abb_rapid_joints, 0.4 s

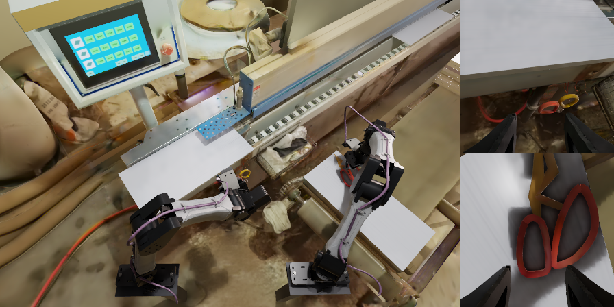R joints -28 134 113 -65 -2 -42, 417 -519 176, 8 -1 -100, 24 -97 2, 41. L joints -64 108 73 -35 -56 -81, 300 8 259, 83 20 -52, 35 -91 22, 36. Camera -137 14 1123, 55 -1 -84, -1 -100 0
T_ROB_R: MoveAbsJ [-28.5,133.8,113.3,-65.5,-1.9,-42.0], vmax, fine, tool0;
T_ROB_R: g_MoveTo 40.6;
T_ROB_L: MoveAbsJ [-63.9,108.2,73.0,-34.5,-56.2,-80.9], vmax, fine, tool0;
T_ROB_L: g_MoveTo 35.5;

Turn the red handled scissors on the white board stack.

T_ROB_R: MoveAbsJ [-29.5,142.4,122.6,-70.9,0.0,-45.1], vmax, fine, tool0;
T_ROB_R: g_MoveTo 40.0;
T_ROB_L: MoveAbsJ [-61.5,92.1,69.4,-45.2,-47.6,-70.8], vmax, fine, tool0;
T_ROB_L: g_MoveTo 35.6;
